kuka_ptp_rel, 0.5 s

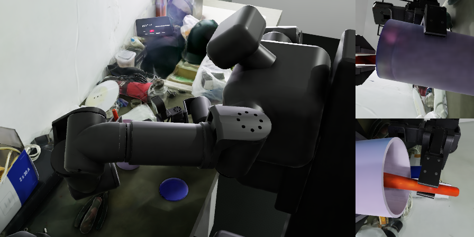R joints 8 -23 24 -108 -14 3 21, 415 -11 90, 64 76 -10, 76 -64 -1, 94. L joints -107 28 -160 -101 -74 53 31, 429 -6 187, 10 -99 -11, 97 12 -19, 19. Camera -90 791 996, 28 -71 -65, -93 -36 0

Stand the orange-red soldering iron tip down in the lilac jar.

R: GRIP(74.9)
L: PTP_REL {A1 1.09, A2 0.90, A3 1.32, A4 0.61, A5 -1.33, A6 -0.94, A7 -0.37}
L: GRIP(0.0)
